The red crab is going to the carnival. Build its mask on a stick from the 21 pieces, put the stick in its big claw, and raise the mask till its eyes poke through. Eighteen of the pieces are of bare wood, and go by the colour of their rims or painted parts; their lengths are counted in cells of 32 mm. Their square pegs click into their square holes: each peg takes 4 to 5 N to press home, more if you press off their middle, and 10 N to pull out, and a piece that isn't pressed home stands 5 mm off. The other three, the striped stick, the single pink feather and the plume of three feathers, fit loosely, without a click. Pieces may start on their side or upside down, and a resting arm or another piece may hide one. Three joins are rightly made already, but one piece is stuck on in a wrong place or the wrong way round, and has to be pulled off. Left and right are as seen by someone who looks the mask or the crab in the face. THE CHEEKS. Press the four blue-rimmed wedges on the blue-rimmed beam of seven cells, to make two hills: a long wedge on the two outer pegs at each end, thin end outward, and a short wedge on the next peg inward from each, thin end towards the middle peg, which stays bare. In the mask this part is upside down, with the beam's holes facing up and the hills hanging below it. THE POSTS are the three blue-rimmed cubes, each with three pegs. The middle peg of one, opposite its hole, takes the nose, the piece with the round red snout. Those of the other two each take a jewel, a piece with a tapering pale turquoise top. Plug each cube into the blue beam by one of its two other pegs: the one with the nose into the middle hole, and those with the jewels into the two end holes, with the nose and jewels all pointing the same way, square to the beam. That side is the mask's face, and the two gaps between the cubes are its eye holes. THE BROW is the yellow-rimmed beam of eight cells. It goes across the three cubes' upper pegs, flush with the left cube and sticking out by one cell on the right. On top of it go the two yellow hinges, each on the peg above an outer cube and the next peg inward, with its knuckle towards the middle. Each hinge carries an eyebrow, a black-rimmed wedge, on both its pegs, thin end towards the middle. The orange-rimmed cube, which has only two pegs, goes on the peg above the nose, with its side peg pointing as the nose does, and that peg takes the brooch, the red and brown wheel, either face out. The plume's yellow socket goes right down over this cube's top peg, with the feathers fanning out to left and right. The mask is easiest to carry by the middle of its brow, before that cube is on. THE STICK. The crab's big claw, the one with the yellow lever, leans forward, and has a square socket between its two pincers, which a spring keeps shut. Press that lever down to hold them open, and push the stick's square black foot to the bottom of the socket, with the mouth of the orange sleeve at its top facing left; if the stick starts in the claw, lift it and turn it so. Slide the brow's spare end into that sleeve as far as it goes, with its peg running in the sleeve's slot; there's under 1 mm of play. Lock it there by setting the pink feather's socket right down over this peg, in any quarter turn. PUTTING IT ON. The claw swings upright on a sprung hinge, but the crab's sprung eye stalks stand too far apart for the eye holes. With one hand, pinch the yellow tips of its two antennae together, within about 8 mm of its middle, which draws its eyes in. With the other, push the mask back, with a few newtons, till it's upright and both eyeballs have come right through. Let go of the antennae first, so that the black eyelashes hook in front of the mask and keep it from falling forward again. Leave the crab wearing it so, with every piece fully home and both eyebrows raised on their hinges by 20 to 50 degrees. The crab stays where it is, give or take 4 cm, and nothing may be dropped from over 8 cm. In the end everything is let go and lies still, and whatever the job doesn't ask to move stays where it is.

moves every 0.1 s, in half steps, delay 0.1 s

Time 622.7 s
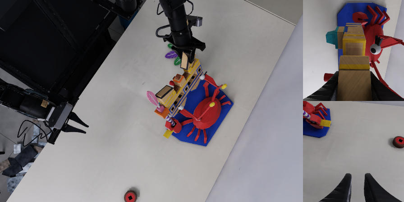C578 R447683265572560466458498409015 L536684328533584457572449453031

L498500497508498494490
hold
hold
hold
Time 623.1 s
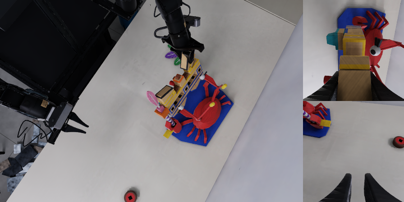C578 R447683265572560466458498409015 L535684328536585461572449453031

hold
hold
hold
hold
